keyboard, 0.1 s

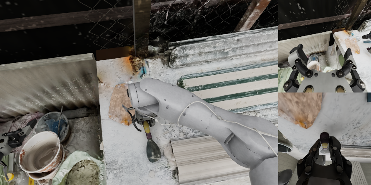R 25 786 221, 1 100 -9, 97 1 25, 27. L -380 568 176, 9 27 96, 100 1 -10, 121. Camera 839, 0 91 41, 100 0 0

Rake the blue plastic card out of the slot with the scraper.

R> f2 s3 k1 x27
